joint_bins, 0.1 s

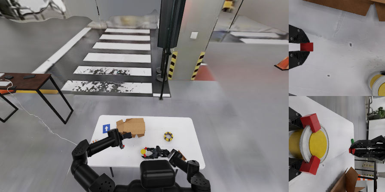R joints -36 -22 81 -47 -38 -33 39, 387 62 19, 8 95 -31, 100 -9 0, 58. L joints -73 57 -93 -106 30 61 -41, 424 272 80, 3 -9 -100, -95 -32 0, 18. Camera -52 58 1299, 70 1 -71, 3 -100 2

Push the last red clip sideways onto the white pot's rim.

128 128 128 128 128 128 128 106 130 126 130 121 120 130 123 11
